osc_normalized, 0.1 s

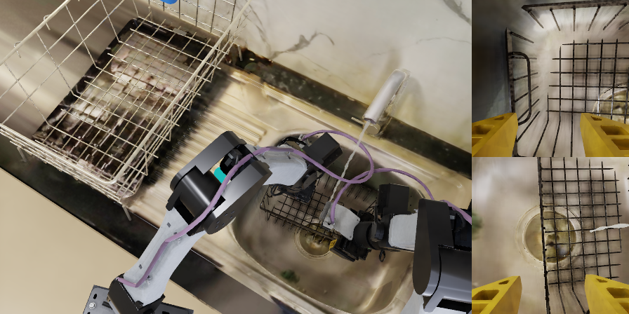R 290 -146 -62, 23 43 -87, 96 -23 13, 47. L 384 -11 -53, 32 6 -94, -19 -97 -12, 47. Camera -85 10 922, 46 11 -88, 23 -97 0

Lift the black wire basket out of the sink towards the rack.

[-0.002, 0.001, 0.000, 0.007, -0.001, -0.001, 0.03, 0.000, 0.000, 0.000, 0.000, 0.000, 0.000, 0.03]
